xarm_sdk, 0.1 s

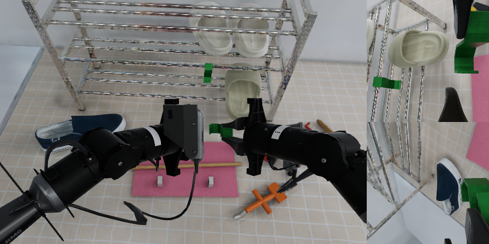R 339 -58 276, 52 58 -63, -73 -8 -68, 22. L 331 14 279, 59 -57 -57, -73 -7 -68, 40. Camera 10 11 764, 58 5 -81, 8 -100 0
right.set_servo_cartesian([338.7, -58.3, 275.7, -132.9, 22.4, -61.3])
right.set_gripper_position(184)
left.set_servo_cartesian([330.7, 13.5, 279.0, -130.2, -27.1, -112.7])
left.set_gripper_position(343)

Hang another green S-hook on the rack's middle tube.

right.set_servo_cartesian([338.8, -58.3, 275.7, -132.9, 22.4, -61.3])
right.set_gripper_position(0)
left.set_servo_cartesian([342.1, 2.4, 266.1, -129.7, -27.4, -112.9])
left.set_gripper_position(345)
